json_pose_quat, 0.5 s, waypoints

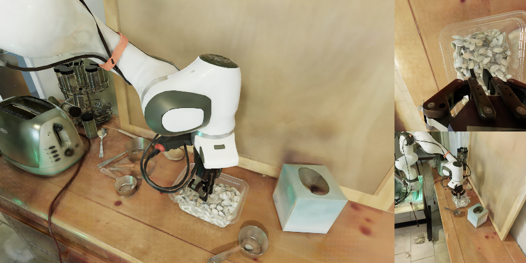R 440 -436 70, 1 2 -100, 99 -14 1, 20. Camera 78 -567 528, 75 34 -57, 44 -90 4
{"arm": {"position": [0.440, -0.436, 0.070], "rotation": [0.003, -0.756, -0.655, -0.011], "gripper": 0.020}}

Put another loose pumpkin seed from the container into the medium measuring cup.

{"arm": {"position": [0.435, -0.427, 0.041], "rotation": [0.003, -0.754, -0.656, 0.001]}}
